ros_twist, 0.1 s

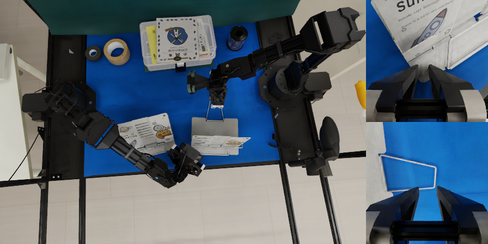R -30 -152 75, -6 3 -100, 100 -8 -6, 23. L -248 -49 16, 55 -47 -69, -64 -77 2, 12. Camera -318 -2 941, 21 -1 -98, -8 -100 0

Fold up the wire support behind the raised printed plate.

right_twist: {linear: {x: 0.018, y: 0.008, z: -0.020}, angular: {x: 0.00, y: 0.00, z: 0.00}}
right_gripper: {position: 0.024}
left_twist: {linear: {x: 0.000, y: 0.006, z: -0.006}, angular: {x: 0.00, y: 0.00, z: 0.00}}
left_gripper: {position: 0.012}
